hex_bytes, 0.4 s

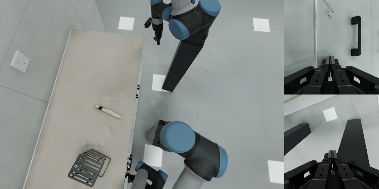R 124 950 680, 13 93 -35, 42 27 87, 1. L -104 1257 -287, -70 62 34, 64 77 -7, 1. Camera 1371, 0 96 27, 100 0 0

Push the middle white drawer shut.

800800800800800800FFF8048037F3800800800FFB
